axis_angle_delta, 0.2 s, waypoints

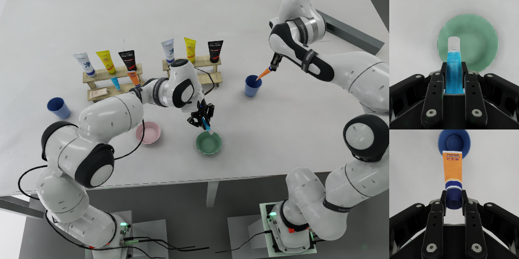R 578 -383 246, -2 -3 -100, 84 -54 0, 25. L 386 -65 102, -29 -27 -92, -54 84 -7, 23. Camera -150 1 1143, 45 -1 -89, -7 -100 -2

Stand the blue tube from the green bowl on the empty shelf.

right position: 0.0 0.0 0.0; gripper: 0.0
left position: 3.4 0.0 1.0; rotation: 0.23 -0.96 -0.14 10.1; gripper: 0.0
